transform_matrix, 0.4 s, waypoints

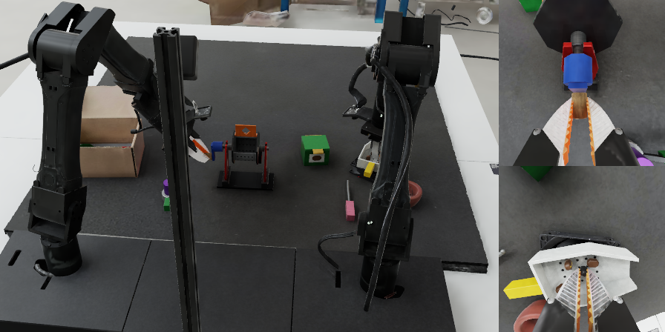R 402 -320 48, 8 2 -100, 87 -50 6, 8. L 329 72 71, 1 -67 -74, -100 -1 -1, 15. Camera -727 -118 813, 81 7 -59, 8 -100 0
right matrix: 0.493 0.866 0.085 0.402 0.868 -0.496 0.019 -0.320 0.059 0.064 -0.996 0.048; gripper: 0.008
left matrix: 0.001 -1.000 0.015 0.329 -0.744 -0.010 -0.668 0.072 0.668 -0.011 -0.744 0.071; gripper: 0.015

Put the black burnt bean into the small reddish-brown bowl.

right matrix: 0.492 0.866 0.089 0.402 0.869 -0.495 0.020 -0.320 0.061 0.067 -0.996 0.048; gripper: 0.000
left matrix: -0.001 -1.000 0.019 0.328 -0.748 -0.012 -0.664 0.073 0.664 -0.015 -0.748 0.071; gripper: 0.000
